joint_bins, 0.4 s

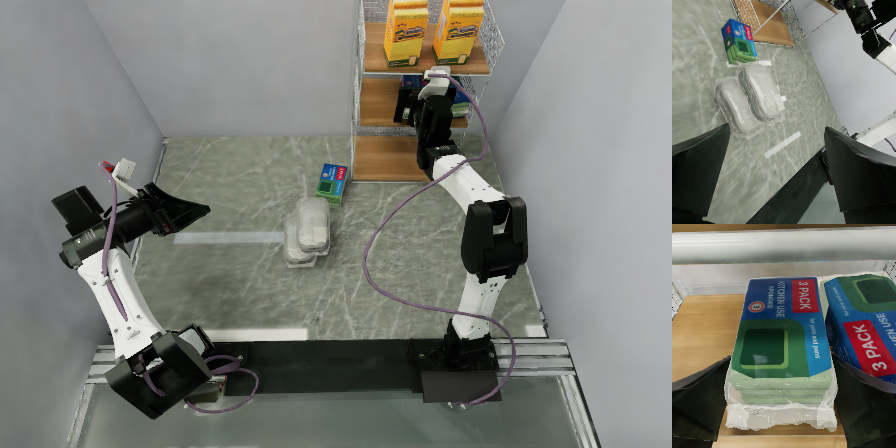R joints 10 110 87 20 12 0, 594 -237 290, 100 -3 -5, -3 -100 0, 84. L joints 35 60 61 -47 76 0, 247 282 310, 71 -68 -17, -39 -59 71, 83. Camera -173 4 951, 51 -2 -86, -2 -100 1

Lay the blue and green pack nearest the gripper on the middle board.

128 128 128 128 128 128 255 128 128 128 128 128 128 254
